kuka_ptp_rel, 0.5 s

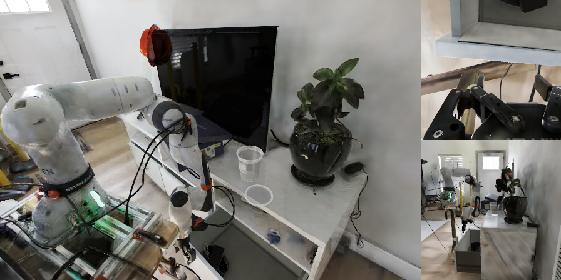R joints -28 91 -4 -98 128 176 37, 152 -207 250, -12 3 -99, -23 -97 0, 79. Camera -203 -629 1168, 73 45 -52, 48 -88 -9

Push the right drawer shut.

PTP_REL {A1 1.83, A2 -0.86, A3 -1.43, A4 0.10, A5 2.54, A6 -3.43, A7 -1.01}
GRIP(78.0)
